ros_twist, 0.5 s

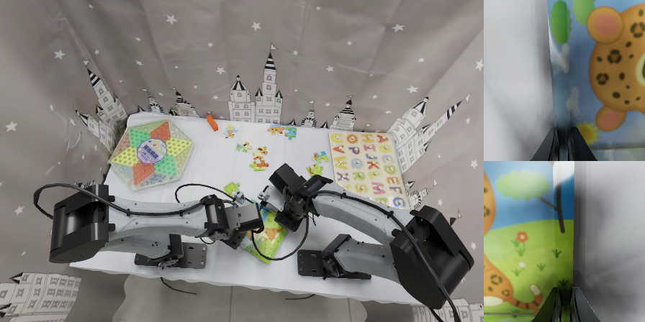R 122 -94 19, 2 14 -99, 88 -48 -5, 10. L 73 64 23, 17 -10 -98, -50 -87 0, 10. Camera -120 20 827, 47 3 -88, 6 -100 0

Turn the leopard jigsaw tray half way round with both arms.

right_twist: {linear: {x: 0.044, y: 0.041, z: -0.008}, angular: {x: -0.01, y: -0.01, z: 0.79}}
right_gripper: {position: 0.004}
left_twist: {linear: {x: -0.055, y: -0.034, z: -0.006}, angular: {x: 0.01, y: -0.01, z: 0.81}}
left_gripper: {position: 0.003}
